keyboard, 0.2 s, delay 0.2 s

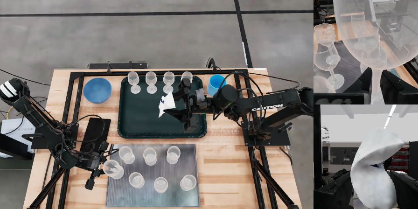R 21 634 293, -96 -26 -8, -8 0 100, 40. L -173 865 117, 90 35 -24, -26 0 -97, 8. Camera 1047, -1 91 42, 100 1 0

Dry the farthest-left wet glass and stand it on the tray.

R> x5 L> d2 r3 x8
